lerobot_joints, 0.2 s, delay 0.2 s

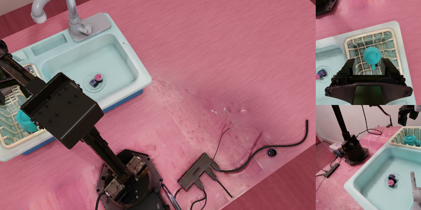R joints 18 12 -5 10 98 33, 285 119 167, -30 8 -95, 26 97 -1, 48. Camera -123 2 723, 35 -23 -91, -55 -84 0
{"j1.pos": 17.6, "j2.pos": 12.5, "j3.pos": -4.7, "j4.pos": 9.6, "j5.pos": 97.7, "j6.pos": 32.8, "grip.pos": 99}

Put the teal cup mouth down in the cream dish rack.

{"done": true}
